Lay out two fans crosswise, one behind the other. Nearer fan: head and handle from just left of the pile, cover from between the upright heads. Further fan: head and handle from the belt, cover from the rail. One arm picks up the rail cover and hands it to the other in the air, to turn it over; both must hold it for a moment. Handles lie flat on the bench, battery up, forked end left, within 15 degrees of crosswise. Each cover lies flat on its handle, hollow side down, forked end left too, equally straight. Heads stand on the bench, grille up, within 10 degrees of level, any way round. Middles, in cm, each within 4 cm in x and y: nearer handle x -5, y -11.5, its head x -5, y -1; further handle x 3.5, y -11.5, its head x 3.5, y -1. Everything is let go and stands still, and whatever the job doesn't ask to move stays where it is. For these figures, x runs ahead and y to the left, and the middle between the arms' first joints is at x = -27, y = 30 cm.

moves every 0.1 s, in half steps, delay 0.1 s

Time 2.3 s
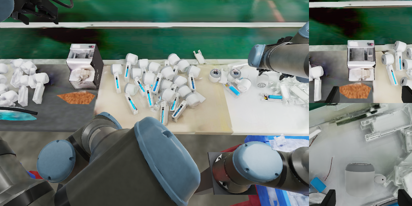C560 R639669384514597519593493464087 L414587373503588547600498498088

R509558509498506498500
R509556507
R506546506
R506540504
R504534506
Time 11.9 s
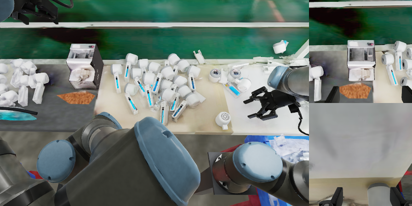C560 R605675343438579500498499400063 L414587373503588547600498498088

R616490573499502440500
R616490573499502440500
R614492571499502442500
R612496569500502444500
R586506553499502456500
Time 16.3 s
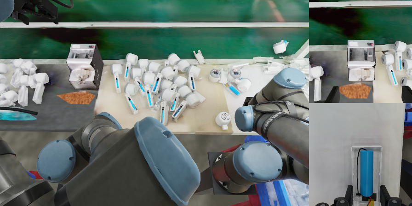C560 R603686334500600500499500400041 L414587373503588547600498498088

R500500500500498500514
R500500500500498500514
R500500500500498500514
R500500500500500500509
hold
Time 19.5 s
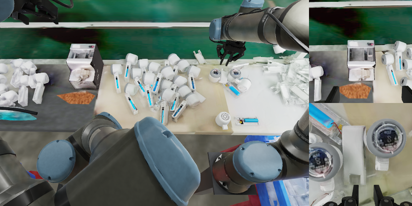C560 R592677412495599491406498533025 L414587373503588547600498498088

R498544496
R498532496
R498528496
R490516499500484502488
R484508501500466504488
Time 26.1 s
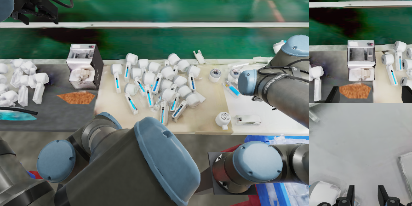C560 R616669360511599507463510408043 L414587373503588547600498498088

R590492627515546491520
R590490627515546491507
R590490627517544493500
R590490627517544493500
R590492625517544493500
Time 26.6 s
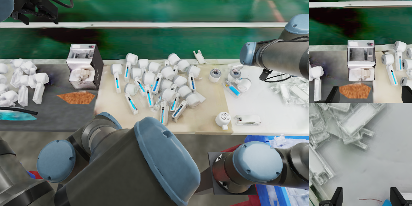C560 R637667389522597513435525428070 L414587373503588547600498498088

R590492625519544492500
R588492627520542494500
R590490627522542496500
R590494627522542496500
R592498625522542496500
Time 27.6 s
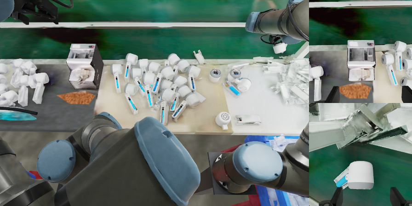C560 R676667444540588524411543489070 L414587373503588547600498498088

R511512511
hold
hold
hold
R510522505
R519542511498500500500
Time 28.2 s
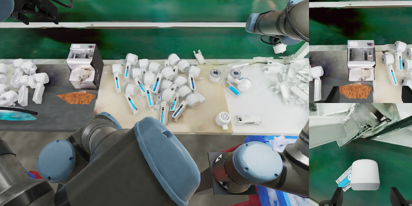C560 R679669446541588525410544492070 L414587373503588547600498498087

R525552514
R523548514
R519540511
R517536509
R515530509
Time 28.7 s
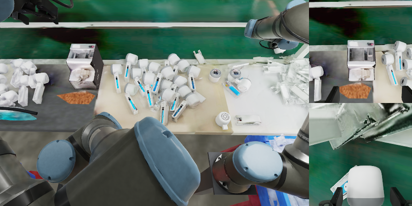C560 R683679449541588524410543491070 L414587373503588547600498498087

R517530509
R510518505500500502460
R504508502500500502460
R500498502500500500460
R502498500500500500460
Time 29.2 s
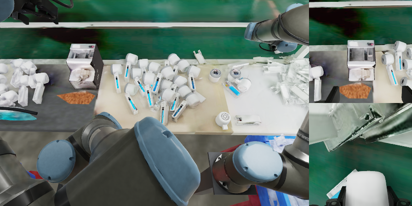C560 R685684450540589524410543491057 L414587373503588547600498498087

R502498500500500500460
R500500502500500500460
hold
hold
hold
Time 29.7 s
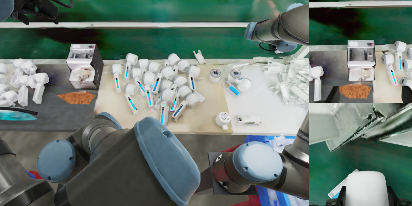C560 R686684450540588524410543491057 L414587373503588547600498498087

hold
R498476500
R498452498
R491406489500498498490
R486380481498498498490
R466380449494496494490
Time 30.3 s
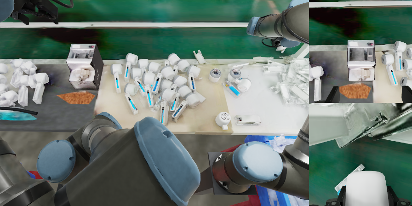C560 R684674449540589523410543490057 L414587373503588547600498498087

R450398424489494493490
R432438397485492489490
R427468387483492487490
R420500380483492487490
R420510380483490487490
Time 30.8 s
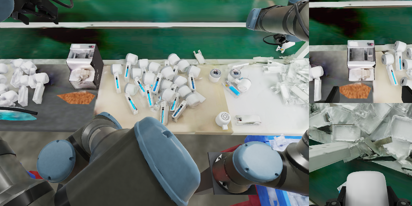C560 R671658429545588516414548481057 L414587373503588547600498498087

R420516382483490489490
R422518382483490489490
R422518382483492489490
R422518382481492489490
R422518382481492489490
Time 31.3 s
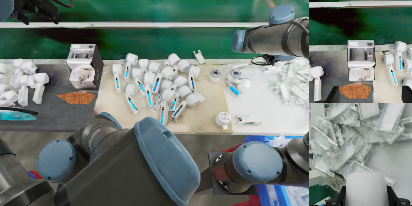C560 R655662404551585508420551469057 L414587373503588547600498498087

R422518382481492489490
R422520382483492489490
R423520384483492489490
R427524391483492491490
R432526397483494491490
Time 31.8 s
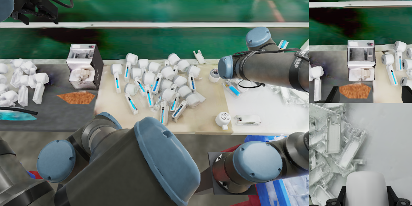C560 R635668374559581498427552455057 L414587373503588547600498498087

R443536412485494493490
R448544422488496495490
R468546452492496497490
R482542473
R498534494
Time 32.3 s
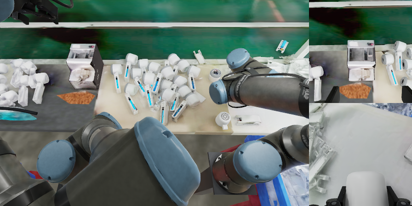C560 R623677357563578492431550447057 L414587373503588547600498498087

R500528496
R502514500
R502508498
R500500500500500500515
R500500500500500500515
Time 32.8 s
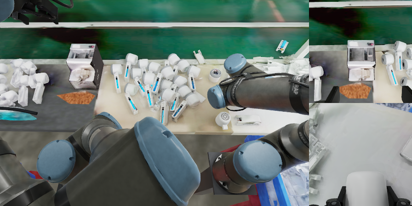C560 R623681356563577492432550447057 L414587373503588547600498498087

R500498500500500500515
R500498500500500500509
hold
hold
hold
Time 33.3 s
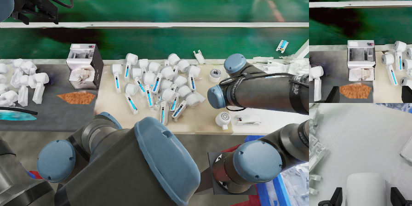C560 R623681356563577492432550447071 L414587373503588547600498498087

hold
R486484503
R472468504
R460450505502500504500
R460446503502500506500
R476452500510498523500
R494464496515494539500
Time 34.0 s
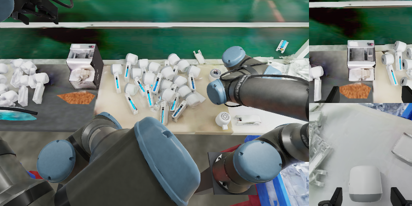C560 R617672357560580493430548447071 L414587373503588547600498498087

R515480491520494551516
R525490490518492553516
R531496488520494553515
R533496487520492553500
R533498487520494553500
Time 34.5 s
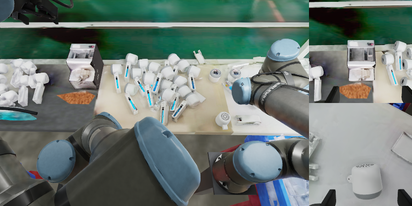C560 R620668356525596509418526449087 L414587373503588547600498498087

R533498487520492553500
R533498489522492552500
R533496489522492552500
R533498489522494552500
R531496490522494552500
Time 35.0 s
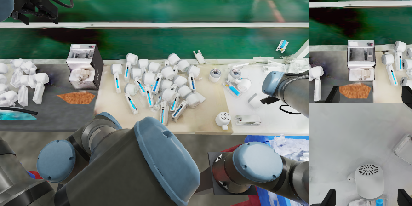C560 R628667353482595526416499446087 L414587373503588547600498498087

R525504492524494552500
R522510496524492552500
R506524504517494539500
R493534513512496525500
R487526511505500510500
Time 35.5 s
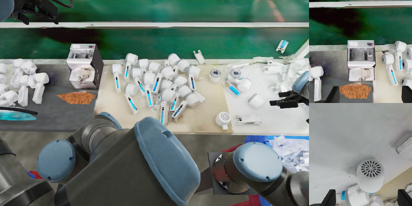C560 R632669353448576539423479440087 L414587373503588547600498498087

R494514502
hold
hold
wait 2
R487518507500500504500
R473534518
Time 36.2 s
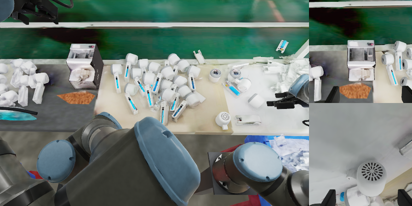C560 R631672354446574540424477440087 L414587373503588547600498498087

R464544525502500504500
R466542525
R472534520
R477530516
R479526514
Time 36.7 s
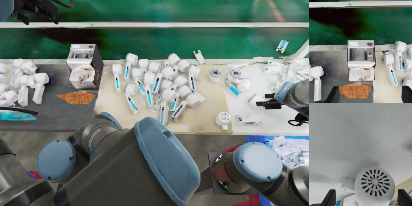C560 R624680358445572541424477439087 L414587373503588547600498498087

R479526514
R487516509500500502460
R494506504500500502460
R500500500500500502460
R500500500500500500460
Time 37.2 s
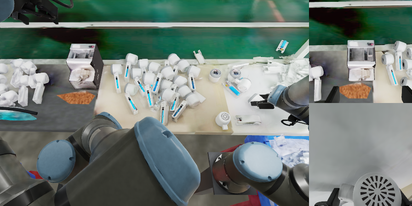C560 R621684360444572541424476439077 L414587373503588547600498498087

R500500500500500500460
R500500502500500500460
hold
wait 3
R496482498496502500490
R494464498492502501490
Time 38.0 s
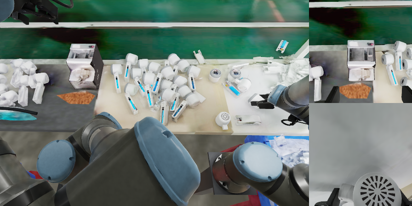C560 R621684360444572541424476440077 L414587373503588547600498498087

R473456494470512496490
R457464491447520494490
R441476489433530491490
R441484487431532489490
R439490487433534487490
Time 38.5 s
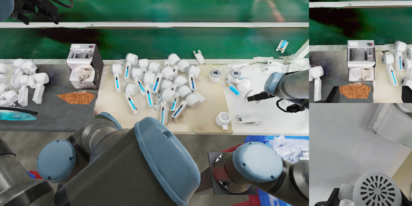C560 R614677359450583525418463457077 L414587373503588547600498498087

R439490487431534487490
R437492487431536487490
R435494487431538487490
R435498487431538489490
R435502487431538491490
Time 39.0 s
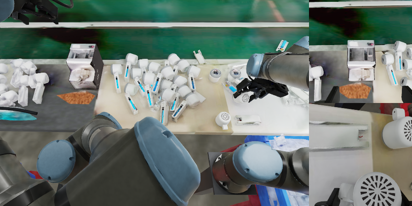C560 R598675355461590484408462510077 L414587373503588547600498498087

R435504487431536493490
R433504487431534493490
R433510487431532491490
R435514487431532489490
R453522490449522490490
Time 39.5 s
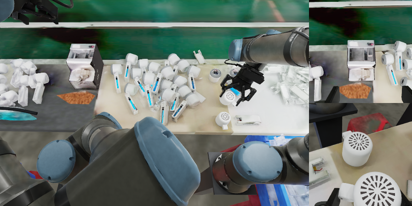C560 R583676352456574449415486551077 L414587373503588547600498498087

R469526494467514493490
R488528497488504497490
R494526498494502498490
R500516500
R500508500
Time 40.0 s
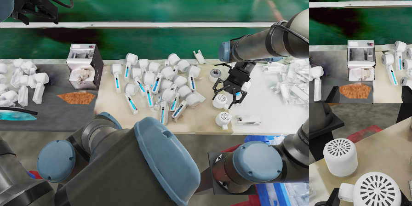C560 R577682351454564438420500560077 L414587373503588547600498498087

R502502500500500500514
R502500500500500500511
R502500500500500500511
R502500500500500500507
hold
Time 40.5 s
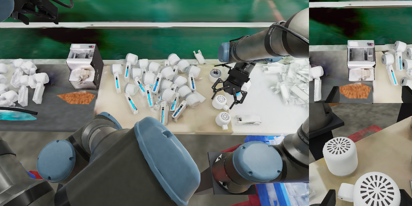C560 R577682351454564438420500560087 L414587373503588547600498498087

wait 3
R509486513
R518472527
R532456544
R536450549
R552436568502498500500
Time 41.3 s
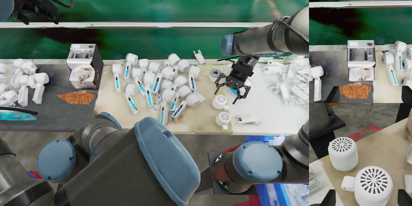C560 R581677356454564438420500560087 L414587373503588547600498498087

R563424583
R574422598504496500500
R576428602506496498500
R579440606510494497500
R581446610510492495500
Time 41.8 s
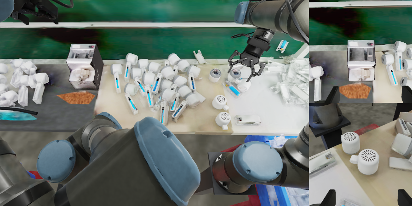C560 R595662375456566439418499558087 L414587373503588547600498498087

R585462614512490495500
R587472615513488493500
R587490615517484493469
R587502617519482492469
R587520617521478490471
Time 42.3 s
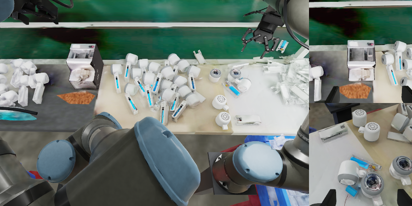C560 R614653401464574443414497551086 L414587373503588547600498498087

R587530617521478488487
R591538613523478486500
R595540611525482484500
R602542602527486482500
R606542598528490478500
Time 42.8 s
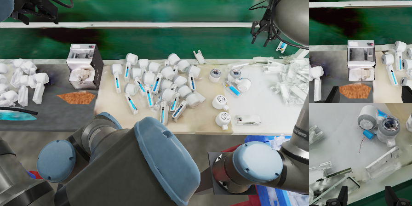C560 R635659428481586453406498535057 L414587373503588547600498498087

R619542583532500475500
R624542572538508473500
R632540550544522474500
R631538534548528476500
R630530522549534482500
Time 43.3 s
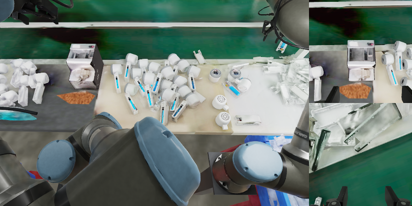C560 R665671447501599483409507540057 L414587373503588547600498498087

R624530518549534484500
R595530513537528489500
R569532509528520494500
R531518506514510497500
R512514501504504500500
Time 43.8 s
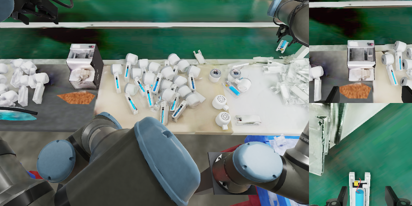C560 R687677451510599512419501559057 L414587373503588547600498498087

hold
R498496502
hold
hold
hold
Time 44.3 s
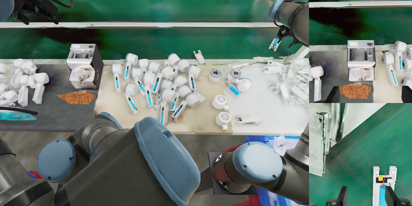C560 R689678451511599514420500561057 L414587373503588547600498498087

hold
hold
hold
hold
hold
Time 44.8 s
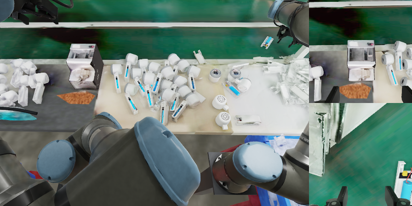C560 R689678451511599513420500560057 L414587373503588547600498498087

R485502517496502504500
R473502536492502507500
R453502568487502511500
R442502583481502514500
R446502576483502513500
